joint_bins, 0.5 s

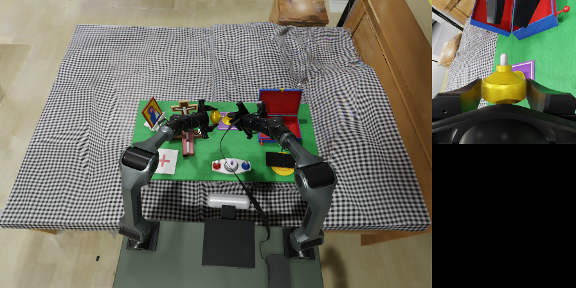R joints 18 112 -76 78 31 2, 462 -24 468, 51 68 -53, 43 33 84, 25. L joints -17 119 -78 -85 26 -29, 489 42 429, 56 -63 -54, -76 -14 -63, 60. Camera -138 21 1347, 47 1 -88, 5 -100 2

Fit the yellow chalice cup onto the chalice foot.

116 101 147 66 131 159 74 122 111 125 139 113 142 162
